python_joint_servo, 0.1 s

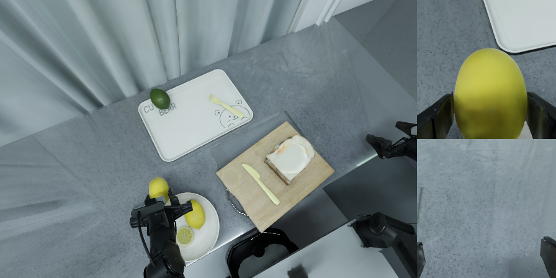R joints -47 51 -41 49 51 -65, 251 -380 153, 82 -5 -57, -6 -100 0, 99. L joints 5 75 -53 -24 26 30, 374 285 118, 74 -11 -66, -16 -99 -1, 54. Camera 251 194 763, 32 -15 -94, -44 -90 0
right.servo_j([-0.820, 0.888, -0.710, 0.856, 0.883, -1.130])
right.gripper.move(0.099)
left.servo_j([0.081, 1.303, -0.925, -0.423, 0.453, 0.526])
left.gripper.move(0.054)

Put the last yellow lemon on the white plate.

left.servo_j([0.116, 1.216, -0.774, -0.467, 0.485, 0.570])
left.gripper.move(0.047)
